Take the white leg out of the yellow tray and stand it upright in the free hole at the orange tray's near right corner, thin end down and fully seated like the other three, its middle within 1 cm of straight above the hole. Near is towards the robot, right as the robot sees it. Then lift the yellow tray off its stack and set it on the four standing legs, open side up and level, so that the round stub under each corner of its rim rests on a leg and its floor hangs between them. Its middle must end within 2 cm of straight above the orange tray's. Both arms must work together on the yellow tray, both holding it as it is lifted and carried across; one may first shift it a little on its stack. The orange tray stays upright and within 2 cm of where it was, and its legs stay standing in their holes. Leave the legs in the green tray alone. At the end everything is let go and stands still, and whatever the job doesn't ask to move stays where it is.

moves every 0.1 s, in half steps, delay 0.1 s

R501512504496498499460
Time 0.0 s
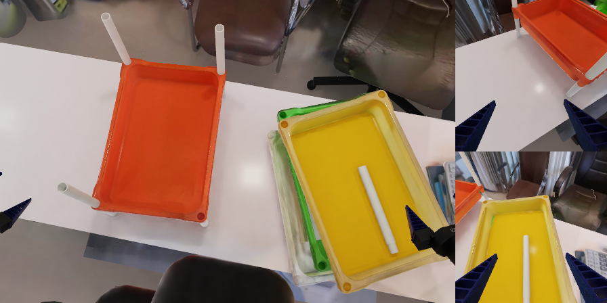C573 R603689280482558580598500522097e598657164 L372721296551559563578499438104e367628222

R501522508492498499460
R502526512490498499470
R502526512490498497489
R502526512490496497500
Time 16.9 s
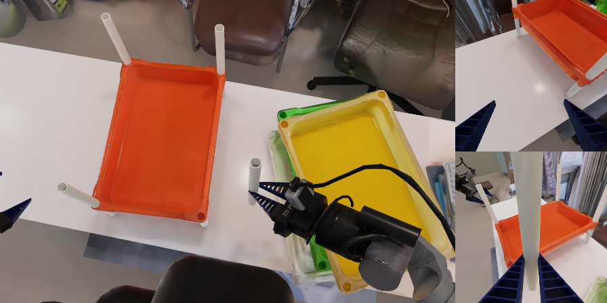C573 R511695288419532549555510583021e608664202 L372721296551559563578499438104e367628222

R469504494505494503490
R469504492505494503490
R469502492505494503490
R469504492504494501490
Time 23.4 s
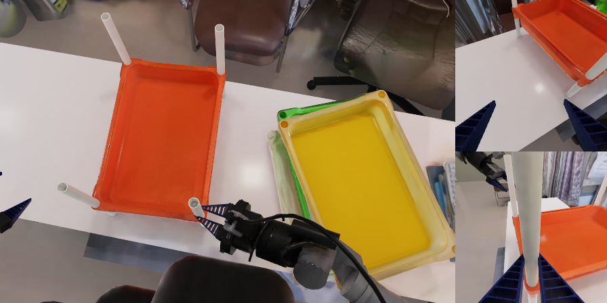C573 R481720279410523537538500592021e593693208 L372721296551559563578499438103e367628222

hold
hold
hold
R500500500500500500539
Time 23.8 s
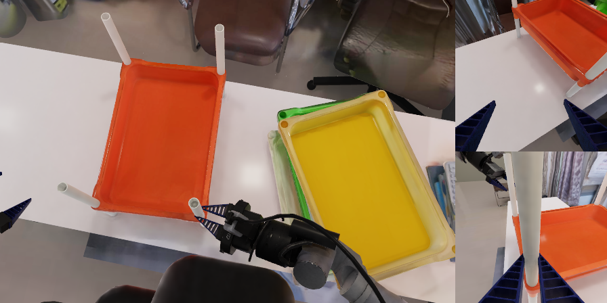C573 R481721279410523537538500592021e593693208 L372721296551559563578499438103e367628222

R500500500500500500539
R500500500500500500526
R500500500500500500507
hold
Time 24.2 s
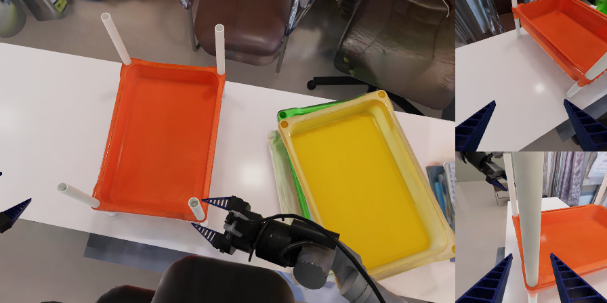C573 R481721279410523537538500592059e593693208 L372721296551559563578499438103e367628222

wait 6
R510494497
R519488493
R525484492
R525484490
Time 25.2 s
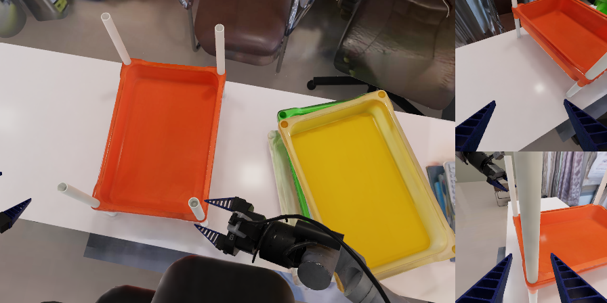C573 R484719278410523537538500592059e595691207 L372721296551559563578499438103e367628222

R525484490
R515490494
R516496502498500498500
R525498504495500497500
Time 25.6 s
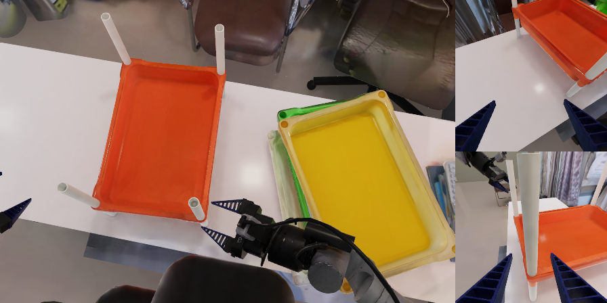C573 R488717277410523537538502592059e598686204 L372721296551559563578499438103e367628222

R531500506497502494500
R531500506497502494500
R529498504495500495500
R529498506495500495500
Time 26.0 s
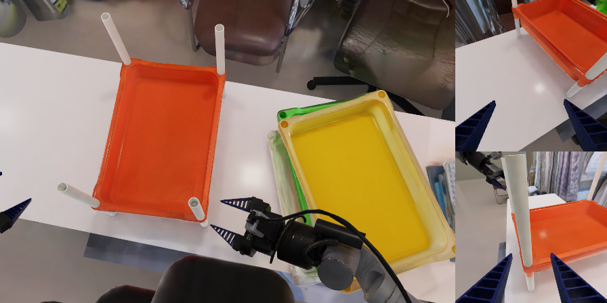C573 R493717278411527537539503592059e600683204 L372721296551559563578499438103e367628222

R529498506495502495500
R519498503
R518498501497500496500
R525500504495500497500
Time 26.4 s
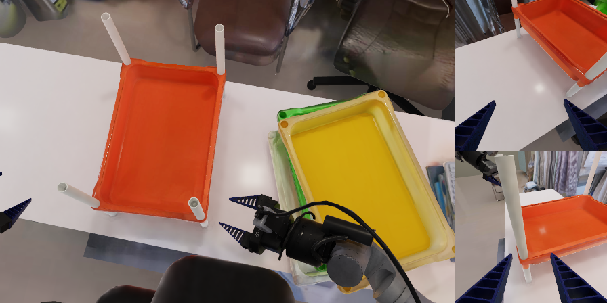C573 R498716279412530537540505592059e602680203 L372721296551559563578499438103e367628222

R532502510495502495500e505492489
R531502508495504493500e505494489
R529500508495504495500
R529500506495502495500
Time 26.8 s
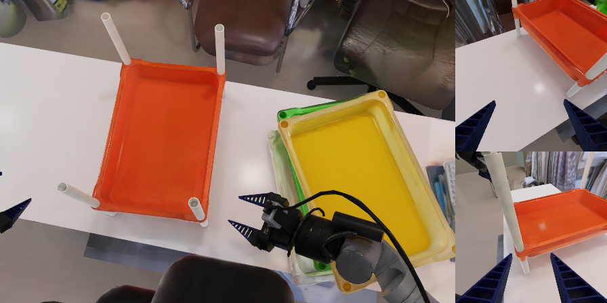C573 R504716281414535537542507590059e604677202 L372721296551559563578499438103e367628222

R531502508495502495500
R527500506495502495500
R527500506495502495500
R529500506495502495500e501496494
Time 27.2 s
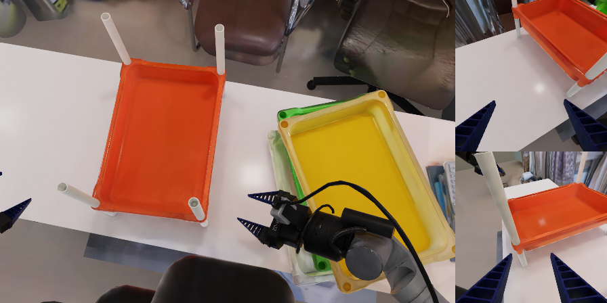C573 R509716281415539537544510590059e605675201 L372721296551559563578499438103e367628222

R532500510495502495500e501498494
R529500508495504497500
R531500508495504495500
R531502506493502495500
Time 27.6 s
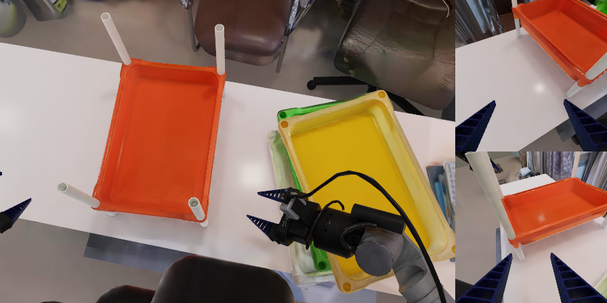C573 R515716283417542537546512588059e606673201 L372721296551559563578499438103e367628222

R531500508495502495500
R528498510497502494500
R527498508495502497500
R529498508495504497500e501498496
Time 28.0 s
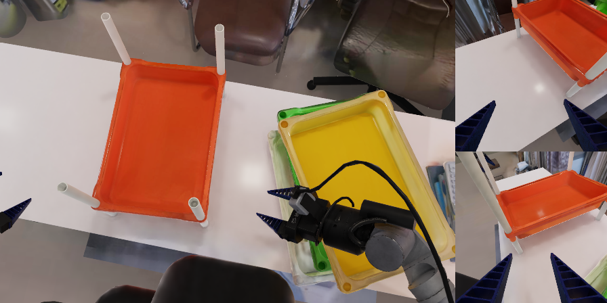C573 R520716284419546536547514587059e607670201 L372721296551559563578499438103e367628222

R532498510495504495500e501496496
R529498508495504495500
R529498508495504495500
R529498508495502495500
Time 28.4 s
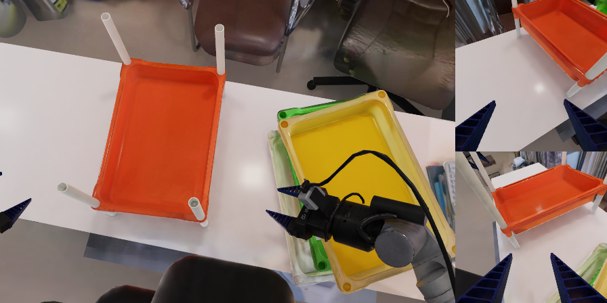C573 R526716285422550537550516585059e607669200 L372721296551559563578499438103e367628222

R531498508495502495500
R527496508497504496500
R527496508497504496500
R529500506495504495500
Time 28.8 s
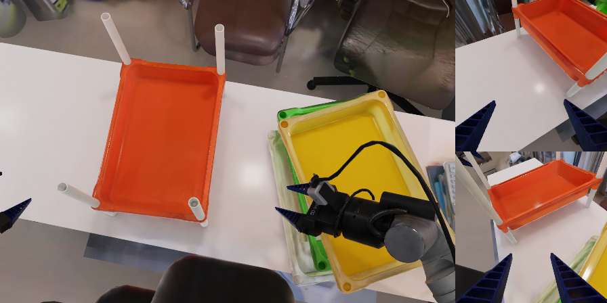C573 R532716287424553537553517583059e608666200 L372721296551559563578499438103e367628222

R531500506495504495500
R529496506495504497500e500498500
R531496508495504495500e500498500
R531498508495504495500
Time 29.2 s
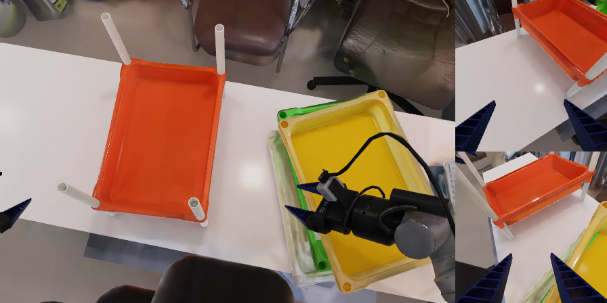C573 R538716287426556537556519581059e608664200 L372721296551559563578499438103e367628222

R531498508495504495500
R527496508495504497500
R527496506495504497500
R529496506495504497500
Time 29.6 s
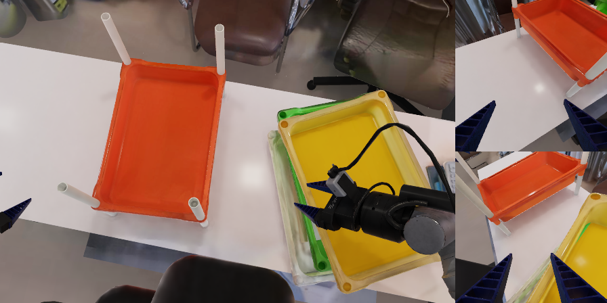C573 R543716288429560537558521578059e609662201 L372721296551559563578499438103e367628222

R529494508497504496500
R531494508497504494500
R531496506495504495500
R531496508495506497500
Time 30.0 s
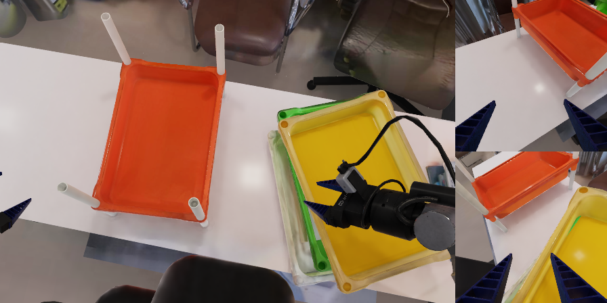C573 R549715289431563537561522576059e609660201 L372721296551559563578499438103e367628222

R531496508495506497500
R527496506497504496500
R527494506497504496500
R529496504495504495500
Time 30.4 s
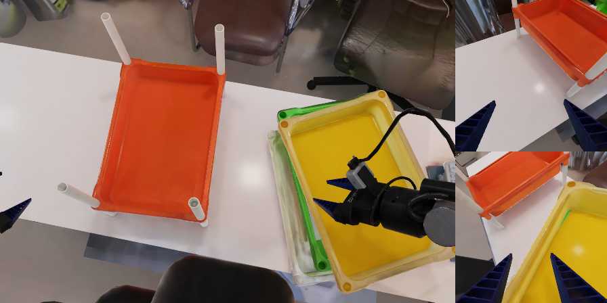C573 R556715290434565538565523573059e610658201 L372721296551559563578499438103e367628222

R531496506495506495500
R531496506497506496500
R531494504497506496500
R531496502495504495500
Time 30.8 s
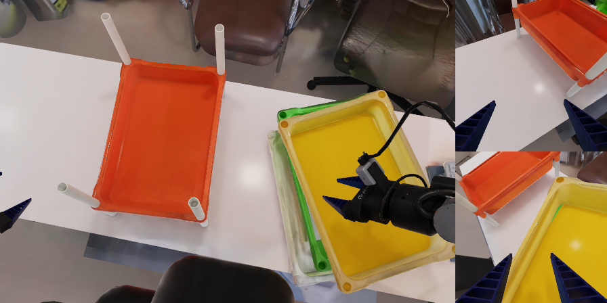C573 R561714291437567539568523570059e610656201 L372721296551559563578499438103e367628222

R531498504495504497500
R527496506497504496500
R525496502497504496500
R523496503497504496500
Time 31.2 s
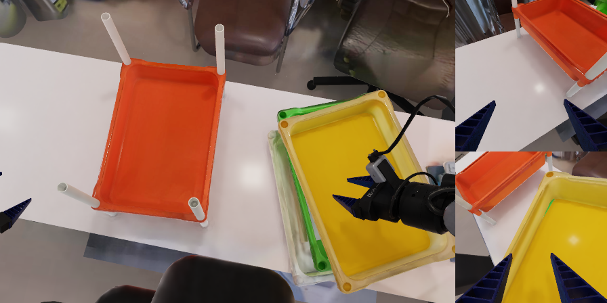C573 R567714292440570539571524567059e610654202 L372721296551559563578499438103e367628222

R523496503497504496500
R519496503497504496500
R517496504
R516498502498502498500
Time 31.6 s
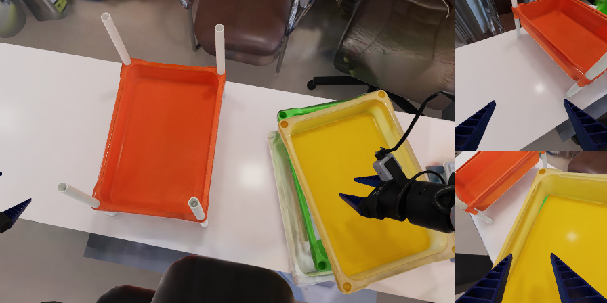C573 R570714292442572539573524565059e610653202 L372721296551559563578499438103e367628222

R514496502
R512496502500502498500
R512496502500504498500
R512498500
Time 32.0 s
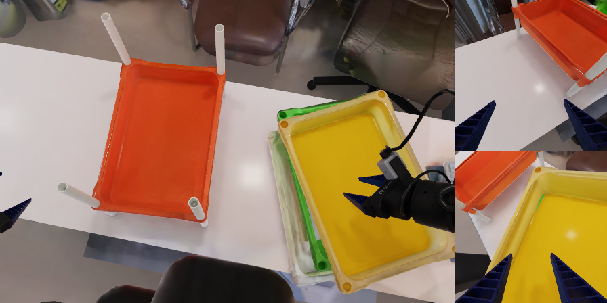C573 R572714292443572539574524563059e610652202 L372721296551559563578499438103e367628222

R512498500498502498500
R512498500
R512496502499502496500
R512498502
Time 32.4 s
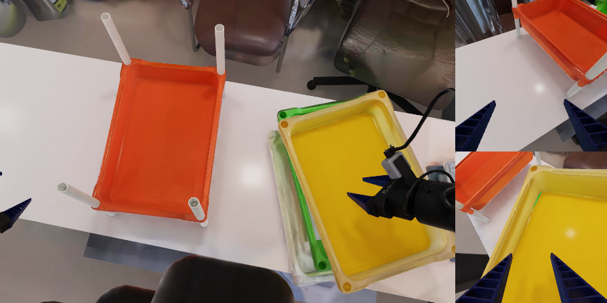C573 R575714292444573539575524562059e610652202 L372721296551559563578499438103e367628222

R510498501e500506502
R510498501498502498500
R510498503
R510496503
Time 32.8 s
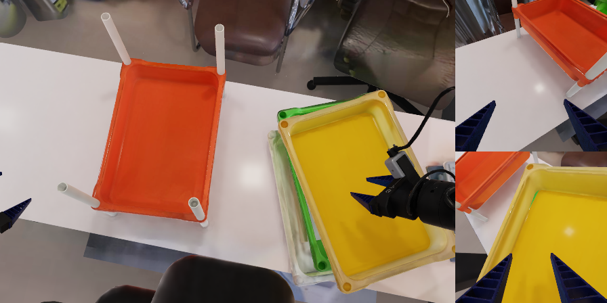C573 R577714292445574539576524560059e610652202 L372721296551559563578499438103e367628222

R506498501
hold
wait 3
R521500505497504496500e501494504
R572506510493514491500e502482512
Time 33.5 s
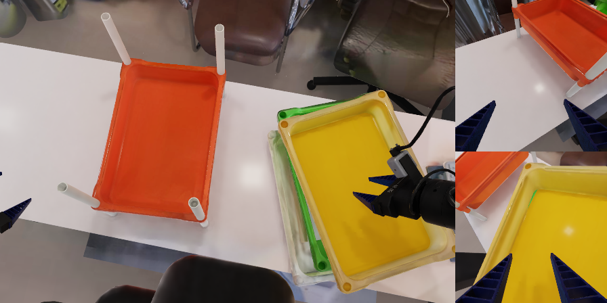C573 R581714293448576539578524558059e610650203 L372721296551559563578499438103e367628222

R633508511488526484500e501470518
R675502505485536478500e501462520
R687488493487538478500e498460516
R665478480489534481500e498464512
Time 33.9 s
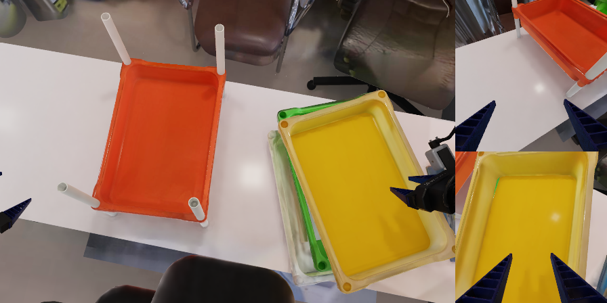C573 R610714293466585541590518539059e611646206 L372721296551559563578499438103e367628222

R611480482494524487500e499476506
R545490491497510494500e500490500
R510498497
hold
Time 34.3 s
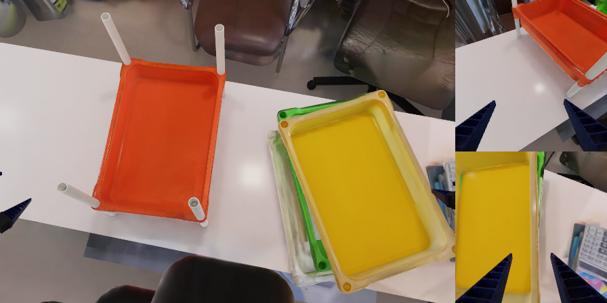C573 R624712291475587542595514529059e610642207 L372721296551559563578499438103e367628222

hold
hold
L501500504e500500500
L504500514502498498500e498504502
L508500529504494497500e499508504
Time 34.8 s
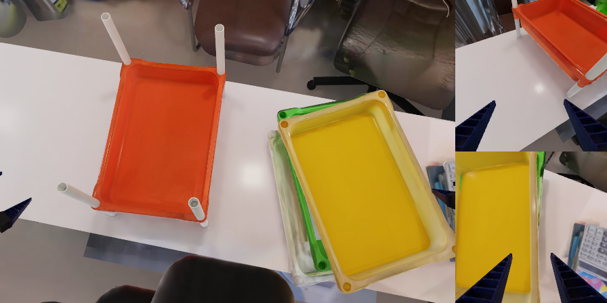C573 R624712291475587541595514529059e610642207 L372721297551558563578499438103e367628222

L513498545505490495500e497510507
L522496557507490491500e495516511
L528496567507488491500e496518515
L533492576506486489500e496518517
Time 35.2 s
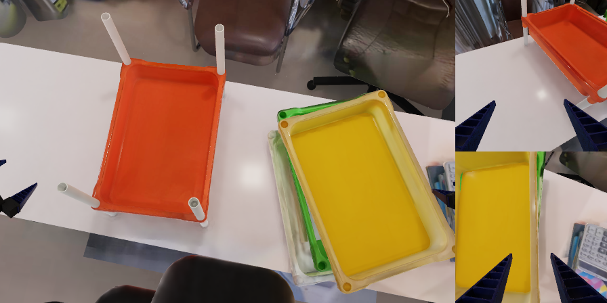C573 R624712291475587541595514529059e610642208 L376720311547552571584497446103e366632224

L540490579506484487500e497520519
L545486584506484485500e497520523
L551482586504484483500e498520527
L555478587502484484500e500518530
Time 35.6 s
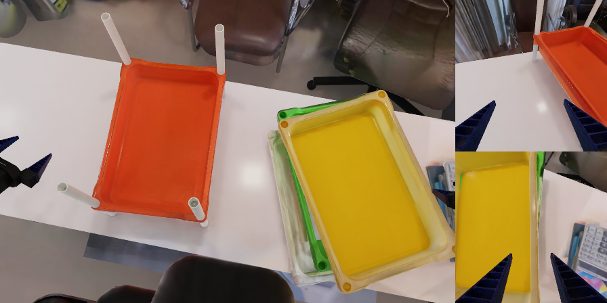C573 R624712291475587541595514529059e610642208 L383718326543546578590491456103e365635228

L560476582499486482500e501514532
L566472577497486482500e503512534
L569470571493486483500e505506534
L574468562491488483500e505502534
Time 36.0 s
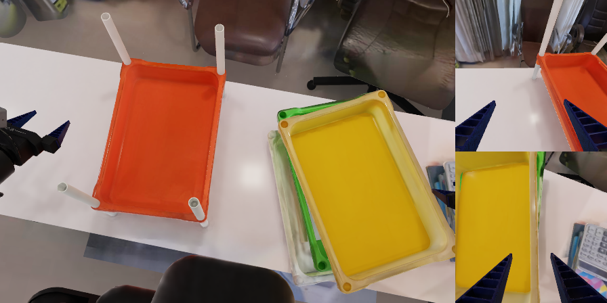C573 R624712291475587541595514529059e610642208 L395713342539543582592478468103e366637235

L575466554489490483500e507500533
L577466543488492486500e509496531
L574464534488492490500e510490529
L572464522486494488500e510488527
